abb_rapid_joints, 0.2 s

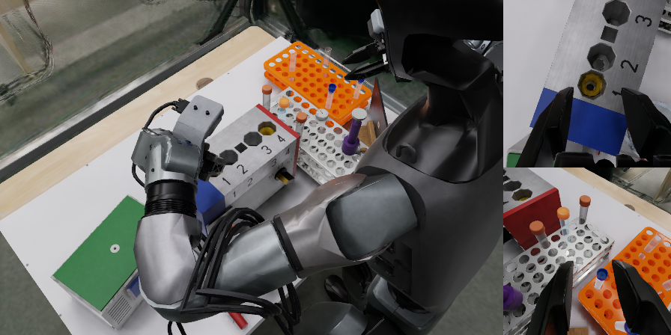R joints 0 -53 -10 -10 33 17 51, 262 -205 178, 58 64 -51, 73 -68 -2, 33. L joints -50 74 -34 -17 -38 49 -52, 272 132 183, 16 -54 -83, -95 -32 2, 43. Camera -75 345 773, 41 -36 -84, -66 -75 0
T_ROB_R: MoveAbsJ [-0.3,-53.4,-9.8,-10.1,33.4,16.9,51.4], vmax, fine, tool0;
T_ROB_R: g_MoveTo 33.2;
T_ROB_L: MoveAbsJ [-50.3,74.2,-33.7,-17.3,-38.1,49.2,-52.0], vmax, fine, tool0;
T_ROB_L: g_MoveTo 42.6;

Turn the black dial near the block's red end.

T_ROB_R: MoveAbsJ [-3.2,-50.0,-4.8,-1.6,27.2,12.7,49.4], vmax, fine, tool0;
T_ROB_R: g_MoveTo 34.0;
T_ROB_L: MoveAbsJ [-38.9,75.9,-26.3,-17.2,-43.7,39.2,-48.7], vmax, fine, tool0;
